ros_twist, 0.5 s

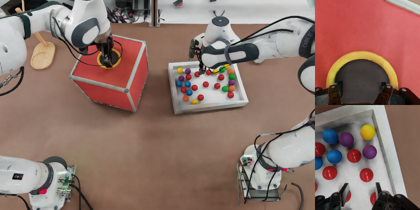R 510 -297 111, 0 0 -100, 97 -25 0, 51. L 482 183 278, 1 1 -100, 100 4 1, 61. Camera -73 23 1027, 38 -5 -92, -9 -100 2

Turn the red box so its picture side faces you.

right_twist: {linear: {x: 0.000, y: 0.000, z: 0.000}, angular: {x: 0.00, y: 0.00, z: 0.00}}
right_gripper: {position: 0.050}
left_twist: {linear: {x: 0.001, y: 0.000, z: -0.001}, angular: {x: 0.00, y: 0.00, z: 0.00}}
left_gripper: {position: 0.084}
